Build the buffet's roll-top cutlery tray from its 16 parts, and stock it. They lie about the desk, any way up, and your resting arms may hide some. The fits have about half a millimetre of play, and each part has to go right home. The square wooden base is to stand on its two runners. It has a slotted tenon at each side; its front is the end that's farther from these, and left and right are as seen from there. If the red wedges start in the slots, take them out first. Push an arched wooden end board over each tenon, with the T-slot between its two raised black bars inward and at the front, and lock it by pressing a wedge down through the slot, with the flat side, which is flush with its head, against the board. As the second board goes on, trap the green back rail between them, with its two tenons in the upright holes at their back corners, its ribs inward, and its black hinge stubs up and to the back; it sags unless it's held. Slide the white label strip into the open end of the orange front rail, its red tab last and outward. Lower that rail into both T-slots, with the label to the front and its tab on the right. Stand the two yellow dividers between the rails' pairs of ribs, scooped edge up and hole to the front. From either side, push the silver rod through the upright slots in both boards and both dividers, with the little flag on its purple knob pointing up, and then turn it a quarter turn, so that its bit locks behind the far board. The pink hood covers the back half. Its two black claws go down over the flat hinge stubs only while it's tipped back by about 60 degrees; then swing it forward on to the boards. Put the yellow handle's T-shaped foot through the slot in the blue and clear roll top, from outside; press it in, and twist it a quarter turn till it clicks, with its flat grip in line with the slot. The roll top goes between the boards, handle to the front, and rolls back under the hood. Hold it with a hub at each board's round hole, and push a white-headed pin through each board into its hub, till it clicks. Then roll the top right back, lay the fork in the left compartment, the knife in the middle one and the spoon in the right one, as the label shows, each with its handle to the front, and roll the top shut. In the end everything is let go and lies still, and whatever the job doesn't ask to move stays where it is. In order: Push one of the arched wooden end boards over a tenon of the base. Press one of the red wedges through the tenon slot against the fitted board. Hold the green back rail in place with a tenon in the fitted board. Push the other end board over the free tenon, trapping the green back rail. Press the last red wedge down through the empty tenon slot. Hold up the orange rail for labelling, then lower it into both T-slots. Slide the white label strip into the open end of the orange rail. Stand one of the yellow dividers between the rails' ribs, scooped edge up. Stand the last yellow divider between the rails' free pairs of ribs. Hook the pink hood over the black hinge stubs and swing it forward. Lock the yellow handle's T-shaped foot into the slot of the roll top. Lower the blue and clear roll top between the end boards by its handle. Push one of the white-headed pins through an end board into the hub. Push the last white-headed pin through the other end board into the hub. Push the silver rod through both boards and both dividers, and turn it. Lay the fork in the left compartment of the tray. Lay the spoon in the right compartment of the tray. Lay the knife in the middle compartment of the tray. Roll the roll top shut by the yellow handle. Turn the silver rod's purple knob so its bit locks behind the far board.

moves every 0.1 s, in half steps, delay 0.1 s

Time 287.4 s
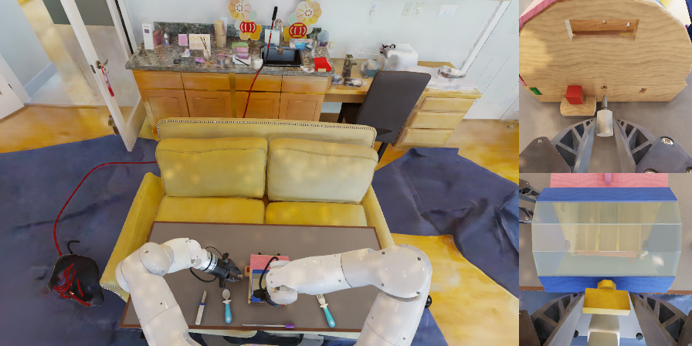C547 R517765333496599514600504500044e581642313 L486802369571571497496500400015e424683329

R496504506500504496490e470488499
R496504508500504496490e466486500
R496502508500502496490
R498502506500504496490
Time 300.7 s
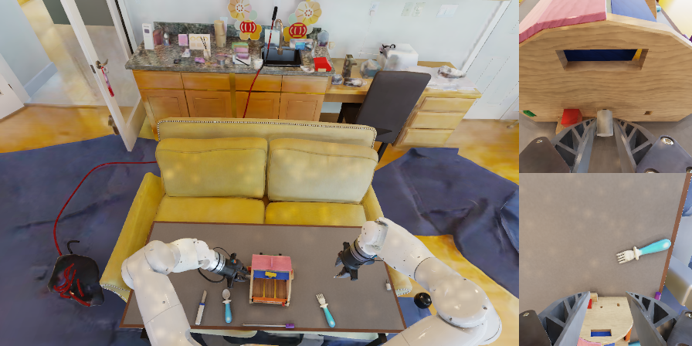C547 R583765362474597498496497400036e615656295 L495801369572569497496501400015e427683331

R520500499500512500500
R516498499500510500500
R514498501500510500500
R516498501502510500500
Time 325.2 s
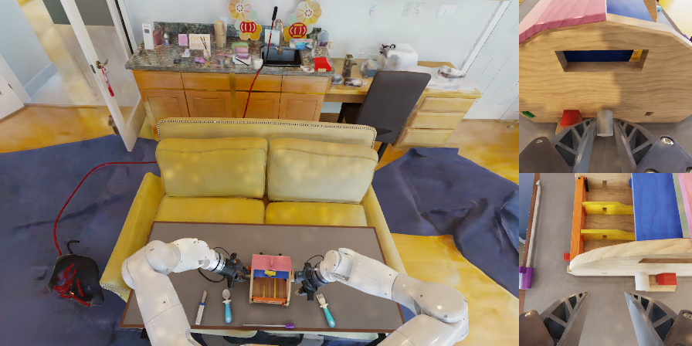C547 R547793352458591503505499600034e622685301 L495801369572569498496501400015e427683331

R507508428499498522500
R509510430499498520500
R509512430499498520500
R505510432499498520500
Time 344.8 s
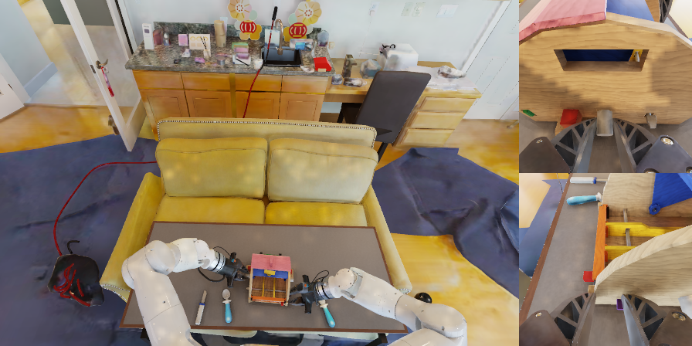C547 R538802346430572503505501600024e626700294 L495801370572569498496501400015e427684331

R508508504
R508506504
R508504504
R508504504
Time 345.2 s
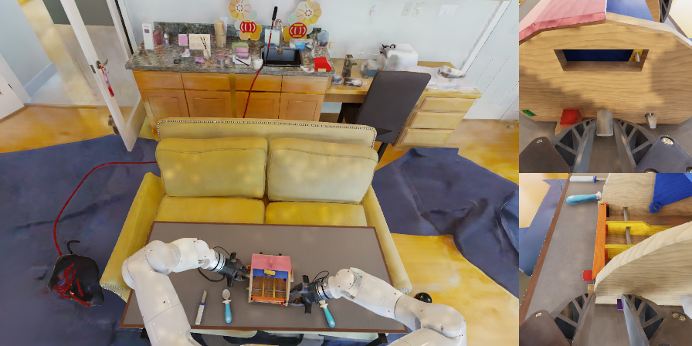C547 R538803346430572503505501600024e626700294 L495801370572569498496501400015e427684331

R508504504
R508504504
R508504504
R508504506
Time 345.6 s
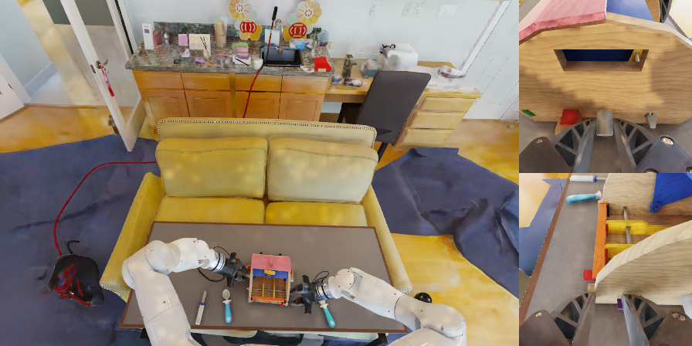C547 R539803346430572503505501600024e626700294 L495801370572569498496501400015e427684331

R506502504
hold
hold
hold
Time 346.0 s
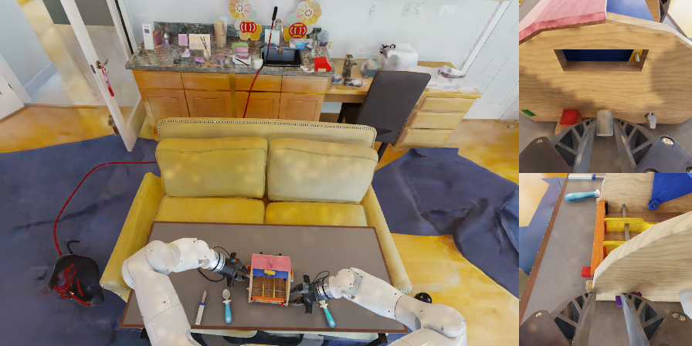C547 R539803346431572503506501600024e626700294 L495801370572569498496501400015e427684331

R508488502 L500500500500500498514
R514478501 L500500500500500498514
R528460501 L492494504500500500511
R540446500 L482484511
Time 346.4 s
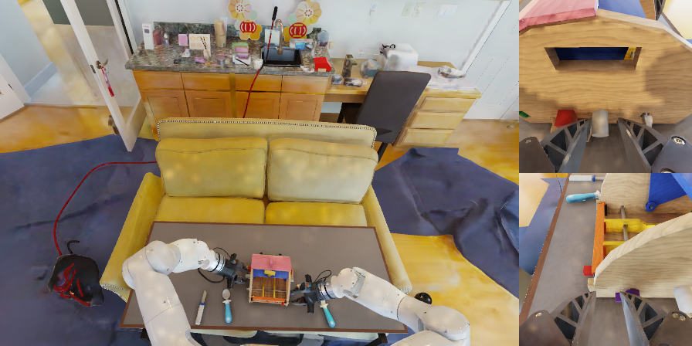C547 R542800346431572503506501600024e627699292 L495802368572569496495500400027e427684331

R534454504 L483482515
R512478505 L468470511
R500494502 L454454510
R515500485500514500523 L460466506498482504513
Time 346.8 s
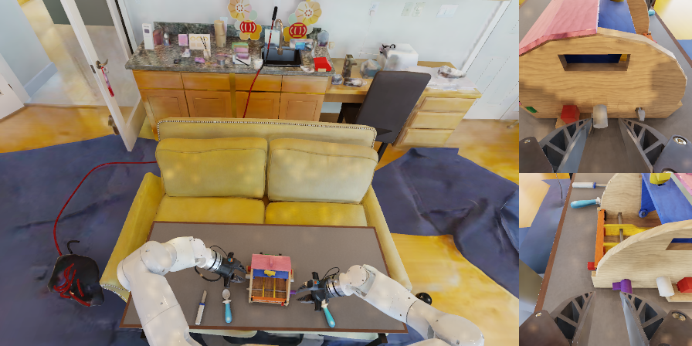C547 R547794346431572504506501600024e630696285 L491797369572569496494500400028e424681329

R533500472500532502523 L478488495494466508513
R540504460500538502514 L487498481490460508507
R534504458500536502500 L489496480490460508500e460478460
R534504458500536502500 L489496482490462508500e460482458
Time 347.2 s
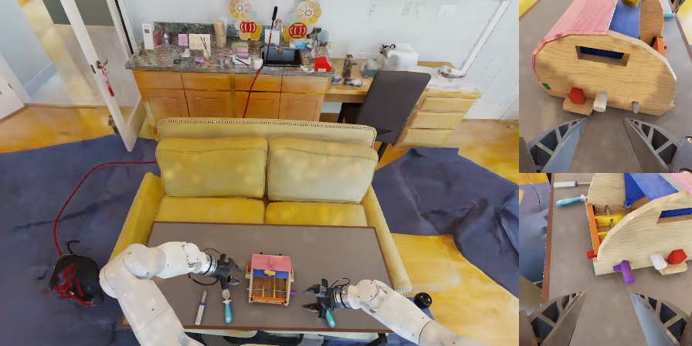C547 R554794342433572520528500596046e632695270 L486795367568573508517495402040e418674323

R536504458498538500500 L491494484490462506500
R536506458498538500500 L489494484490462506500
R534504460500536502500 L487496483490462508500
R536504460500536502500 L487496483490462508500
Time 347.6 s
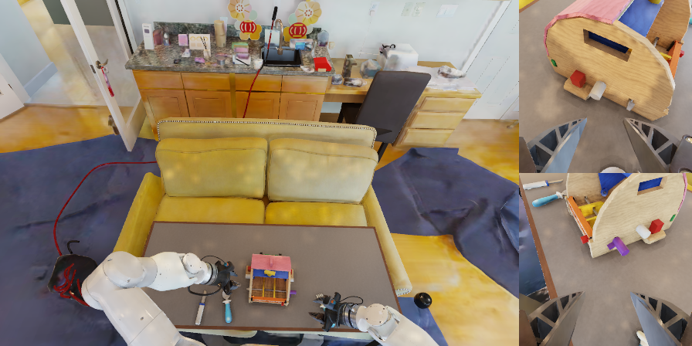C547 R562795334441572537553499585047e632693251 L484795363559578520543490410040e412671316

R536504460500538502500e481468437 L489498482490462508500
R536504460500538502500e482464447 L489498482490462508500
R538506458498538500500 L489496480490462508500e479504473
R538506460498538502500 L487496481490462508500e479508477
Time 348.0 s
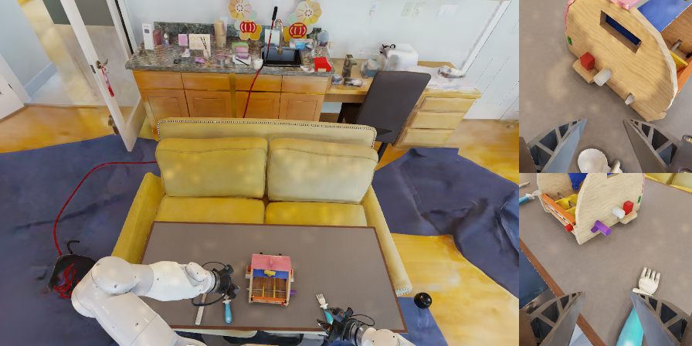C547 R571796327454571553574499567047e628687238 L481795359547583528567487427040e409669311

R536506460498538502500 L491496482490462508500
R540508460498538502500 L491496484490462508500
R536508460500538502500 L491496482490464508500
R535522474500532500500 L491498480490464508500
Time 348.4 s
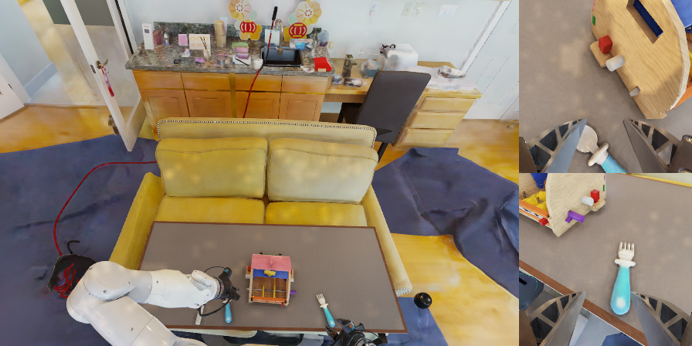C547 R580797320470570564590499544047e623683229 L479795354533589533585488449040e407670309

R527534487498526502500e513512519 L491498482492462508500
R516524497500514502500e515510523 L491498482492464508500e503516512
R504510494 L491498482490464508500e505516516
R500502496 L493498484490464508500
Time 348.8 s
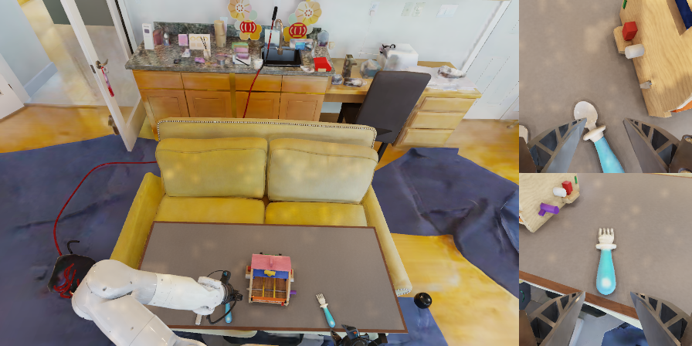C547 R584801318479570568596500529047e624684229 L476795350517593534596491475040e408672311

L493500484490464508500
L491500482490464508500
L491502482490464508500
L495508488494476506500
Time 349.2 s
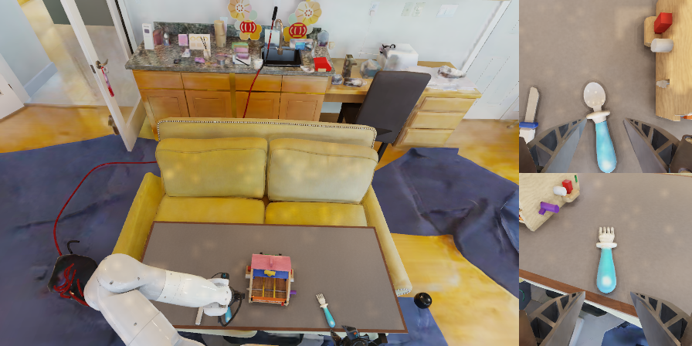C547 R584801317479570568596500529047e624684229 L474796345503596529600496503040e412674316

L496512496498488504500
L492512498498490504500e500518506
L492510496498490502500e498518504
L494510498498490502500
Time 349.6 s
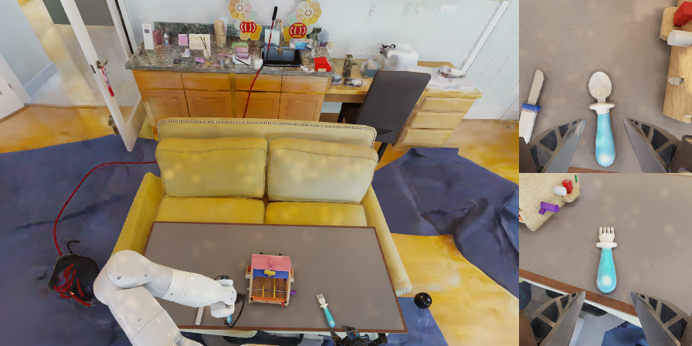C547 R584801317479570568596500529047e624684230 L474798343498596527599499513040e414676320

L494512498498492502500
L494510500500494502500
L494504502
L496500504
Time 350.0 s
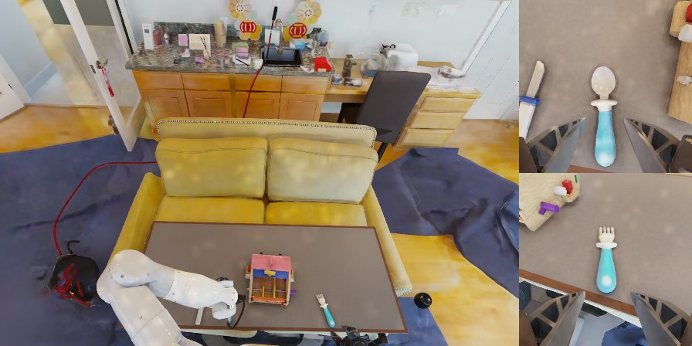C547 R584801317479570568596500529047e624684230 L473800342496597526599499517040e415678321

L496500506
L496500506
L496498504
L496498504
L496498504
L496498504
L496498504
L496498504
L498498504
L498498504
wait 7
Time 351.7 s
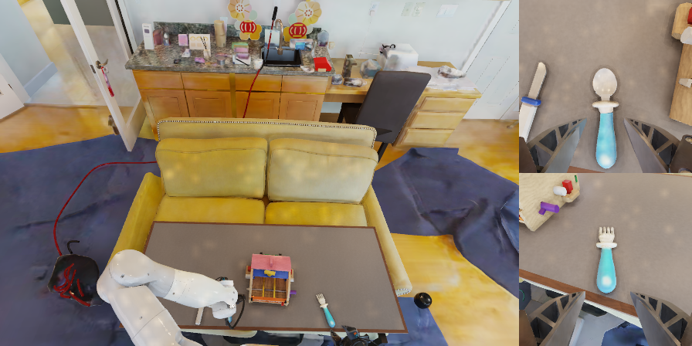C547 R584801317479570568596500529047e624685231 L473800342495597526598500518040e415679322

R495516518498502498500 L503520486
R490532535 L509538472502498502500
R488532537 L505544476
R493530528 L502538492
R497522520 L498528506
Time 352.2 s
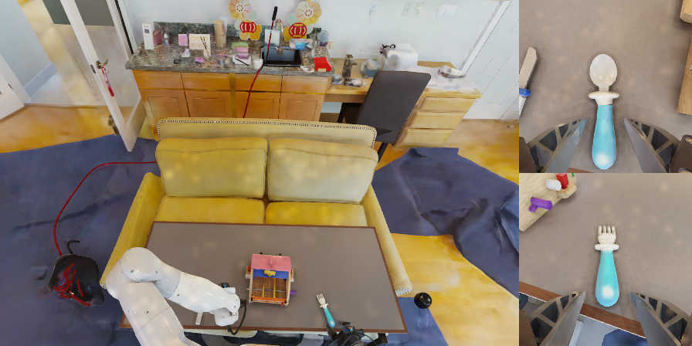C547 R582807323480571567596500529047e628690238 L474806339495596527598500519040e418683325

R499516514 L498522504e500518502
R500510508 L498514500e496512498
R500506504 L500508498
R500504502498502500460 L500504500500500498460
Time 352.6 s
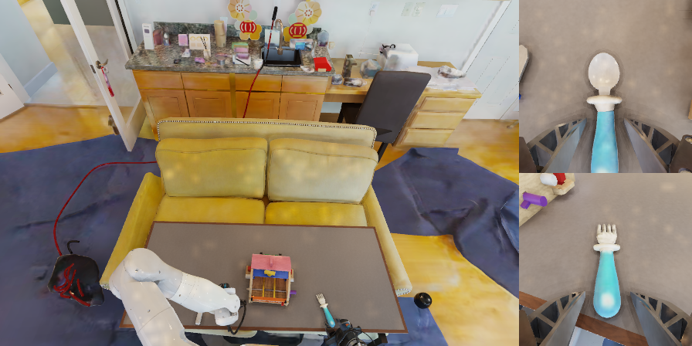C547 R582809325480571567596500529047e630692244 L473810340494596527598501519040e419686326

R502502502498502500460 L500502500500500498460
R500500502500500500467 L500502498498500500475
R500498502500500500474 L500502498498500500482
R500498502500500500474 L500500498500500500482
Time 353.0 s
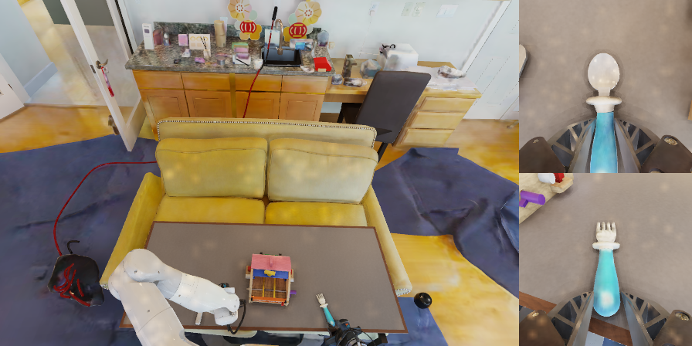C547 R582810325480572567596500528027e630692245 L474810341495596526598500519019e418686325

R500498502500500500474 L500500498500500500482
R498486508 L494494510500506500490
R497470516 L491488524500512500490
R491456530 L482488549502520500490
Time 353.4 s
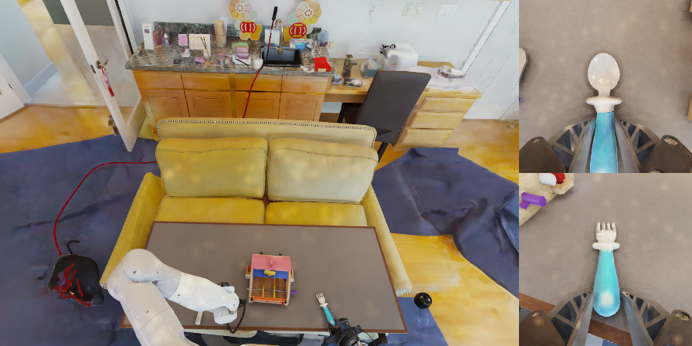C547 R582808326480572566596500529027e630692243 L473809342496597526599500516019e417684325

R488452539e496490490 L477490563502526500490
R489462533e500494500 L476494549500516502490
R495484514 L476498551500516502490
L479500559500524500490
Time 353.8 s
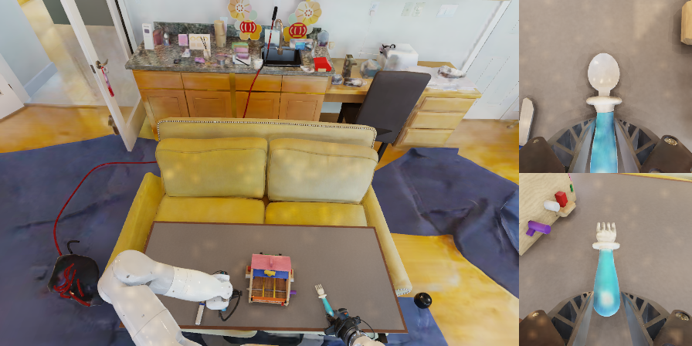C547 R580800332480572567596500529027e629690241 L470807352500596526600500501019e415680321

L475500561502522500490e487500487
L476502551502518502490e490506490
L482504545500516500490
L486504541500514500490
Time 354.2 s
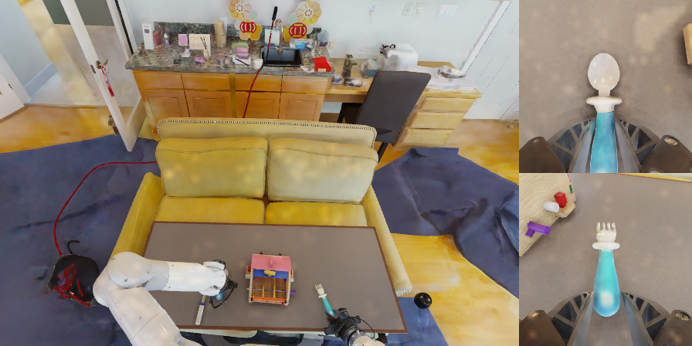C547 R580800332480572567596500529027e629690241 L466807363504596526599500485019e413679320

L485504533500512500490
L491504518500508500490
L493504516500506502490
L495506514500508502490
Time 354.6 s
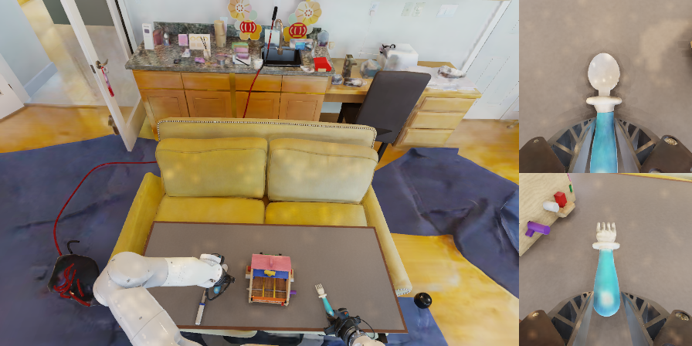C547 R580800332480572567596500529027e629690241 L464808369506596526598500478019e413679320

L495506514500508500490
L494508508
L494508510500506500490
L496506506
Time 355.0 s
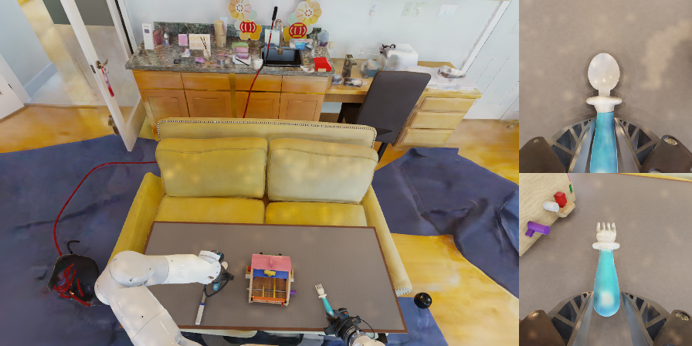C547 R580800332480572567596500529027e629690241 L463808372507596526596500474019e414679321

L496508502
L498508502498504502490
L498506500
L500504500e496506498
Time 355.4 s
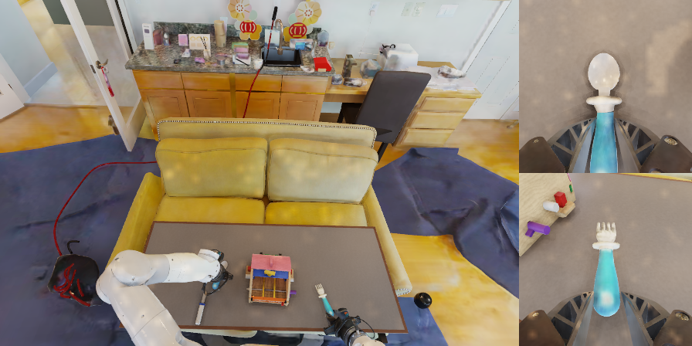C547 R580800332480572567596500529027e629690241 L462809373507596526596500472019e415679321

L502504496500500500529
L502502498500500500529
L502502498500500500523
L502502496500500500505
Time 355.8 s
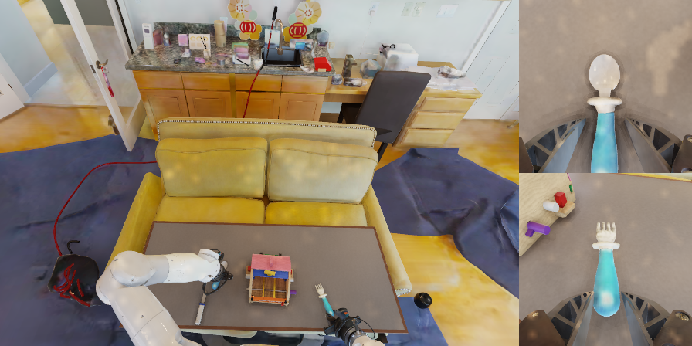C547 R580800332480572567596500529027e629690241 L462809374507596526596501472044e414680321

L502504496
L504504496
L502502496
L502502498
L502502498
L502502498
L502502498
L502502498
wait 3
R516474501496502502490 L497498488512500495500
R532450503492506502490 L495494476524502493500
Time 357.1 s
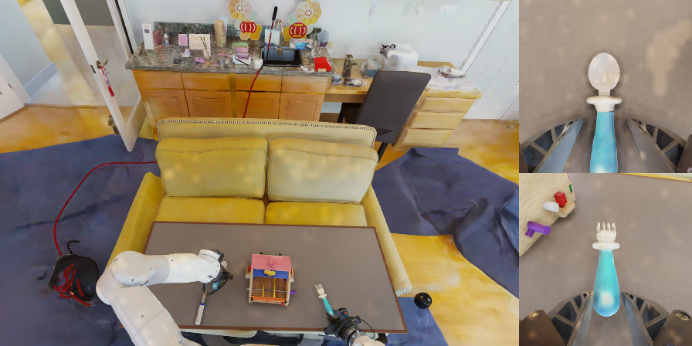C547 R580800332480572566596501529027e628690240 L462809374508596528596501471046e413681320

R526458509 L493500472512500495500
R529462511498502502490 L497498478508500496500
R544460510494502502490 L493494486516500495500
R561448519496506500490 L491498476516498495500
